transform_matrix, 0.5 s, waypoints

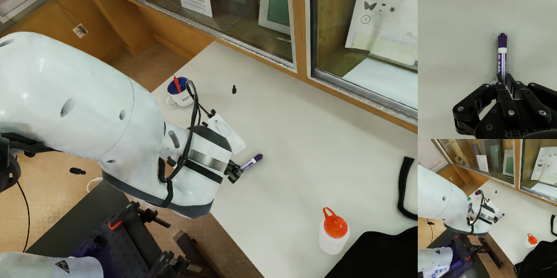R 515 -39 23, 34 -7 -94, -21 -98 0, 14. Camera 386 -393 700, 17 60 -78, 70 -63 -33
matrix: 0.918 -0.206 0.338 0.515 -0.193 -0.979 -0.072 -0.039 0.346 0.001 -0.938 0.023; gripper: 0.014

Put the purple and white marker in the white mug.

matrix: 0.917 -0.237 0.322 0.513 -0.230 -0.971 -0.059 -0.031 0.326 -0.020 -0.945 0.067; gripper: 0.000
